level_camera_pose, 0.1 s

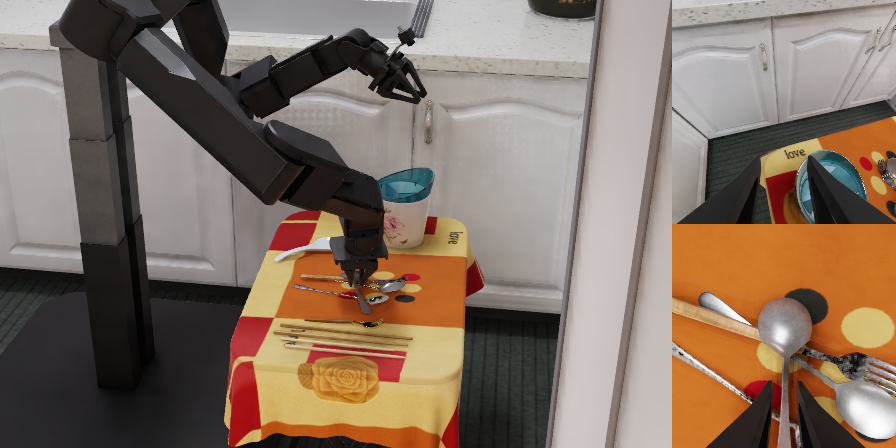R 39 1022 1759, -5 97 25, 98 0 21, 18. L 170 752 2052, 79 52 -33, -39 1 -92, 36. Base. Camera 1052, 0 46 89, 100 0 0
R510756690495597525598500521018 L542688763579552467461501408036 B500500500

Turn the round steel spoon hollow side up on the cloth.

L540689762571552453448493415029
